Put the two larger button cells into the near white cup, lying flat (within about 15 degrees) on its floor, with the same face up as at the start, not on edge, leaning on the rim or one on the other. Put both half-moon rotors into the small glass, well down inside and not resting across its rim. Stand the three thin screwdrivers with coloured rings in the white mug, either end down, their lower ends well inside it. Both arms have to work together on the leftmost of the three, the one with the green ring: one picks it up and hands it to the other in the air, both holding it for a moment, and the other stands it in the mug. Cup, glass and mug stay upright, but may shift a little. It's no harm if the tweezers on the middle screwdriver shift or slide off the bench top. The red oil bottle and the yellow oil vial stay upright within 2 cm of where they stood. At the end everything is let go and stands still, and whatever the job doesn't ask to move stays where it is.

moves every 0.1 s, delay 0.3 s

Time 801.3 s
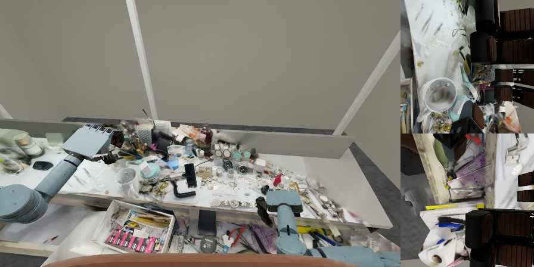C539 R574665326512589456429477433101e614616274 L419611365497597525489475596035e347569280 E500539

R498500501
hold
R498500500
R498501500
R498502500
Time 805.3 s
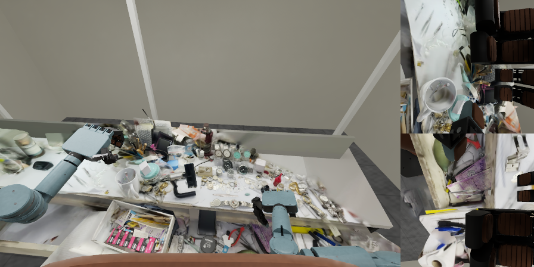C539 R571667327511590457429477433102e611617274 L419611365497597525489475596036e347569280 E500539

R503501493
R503501493
R502501494
R502501495
R502501495
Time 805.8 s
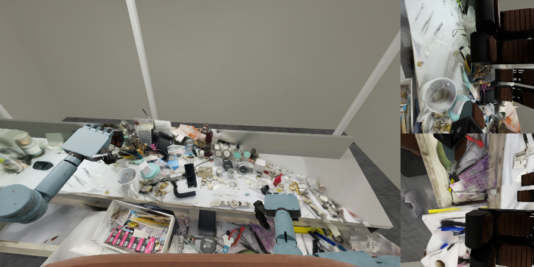C539 R572667323511590457429477433104e612617272 L419611365497597525489475596036e347569280 E500539

R502501495
R501501496
R501501496
R502501497
R502501497
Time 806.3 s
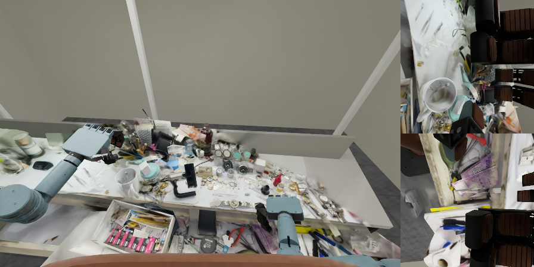C539 R573667321511590457429477433104e613618270 L419611365497597525489475596036e347569280 E500539

R501501497
R501501497
R501500498
R501500498
R501501497
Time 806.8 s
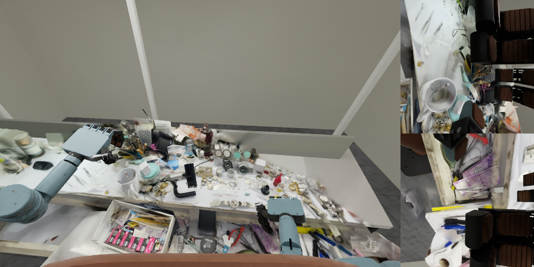C539 R573667319511590457429477433104e614618270 L419611365497597525489475596036e347569280 E500539

R501501497
R501501497
R501501497
R501501498
R501501498
